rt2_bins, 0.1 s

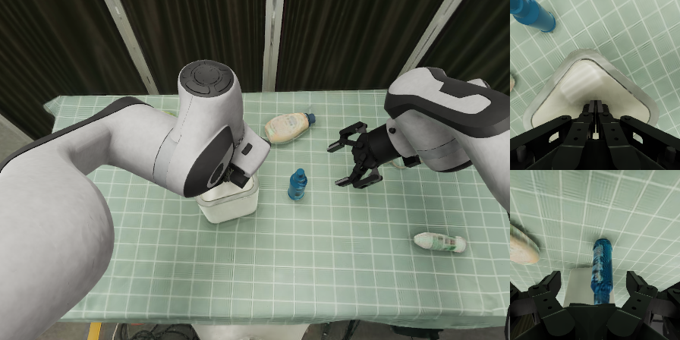R 537 -192 128, -9 65 -75, -98 -18 -4, 76. L 484 57 184, 0 1 -100, -85 52 1, 1. Camera 206 -19 874, 39 2 -92, 4 -100 -1

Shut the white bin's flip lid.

0 128 129 128 128 128 127 26 126 134 141 127 128 129 131
